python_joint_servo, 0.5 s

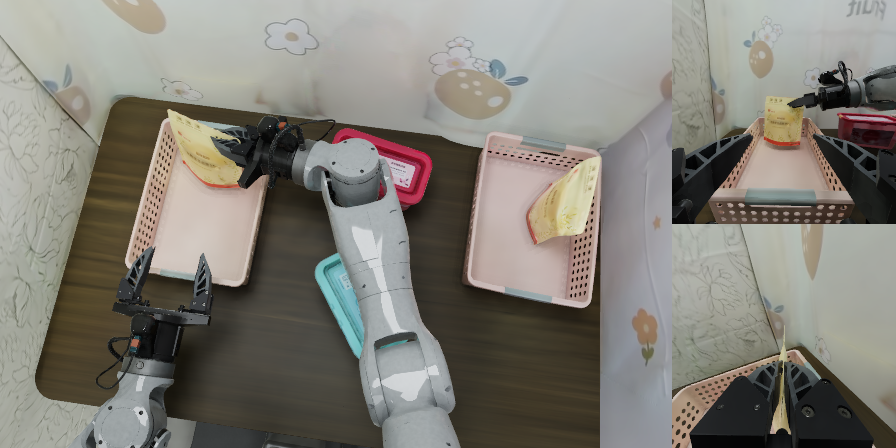R joints -48 -99 68 -47 8 15 55, 527 213 145, 17 96 -20, 94 -22 -26, 3. L joints 146 -67 -86 -130 -10 -17 20, 317 232 142, 100 4 -5, 4 -100 0, 78. Camera 202 -51 954, 26 5 -96, 19 -98 0
right.servo_j([-0.846, -1.731, 1.179, -0.818, 0.140, 0.262, 0.955])
right.gripper.move(0.003)
left.servo_j([2.553, -1.163, -1.497, -2.265, -0.174, -0.298, 0.357])
left.gripper.move(0.078)

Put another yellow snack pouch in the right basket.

right.servo_j([-0.983, -1.670, 1.174, -1.358, 0.094, 0.488, 0.840])
right.gripper.move(0.000)
